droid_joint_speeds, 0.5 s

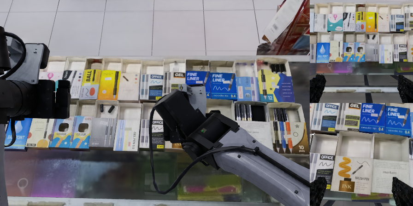R joints 44 89 63 -35 24 35, 314 -21 138, 59 1 -81, 4 -100 2, 85. L joints 12 76 99 -84 6 11, 271 273 327, 49 1 -87, -1 -100 -2, 94. Camera -16 19 846, 47 6 -88, 3 -100 -5

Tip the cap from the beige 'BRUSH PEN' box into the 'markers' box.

[0.11, 0.21, 0.01, 0.20, 0.09, 0.09, 0.11, 0.00, 0.00, 0.00, 0.00, 0.00, 0.00, 0.00]
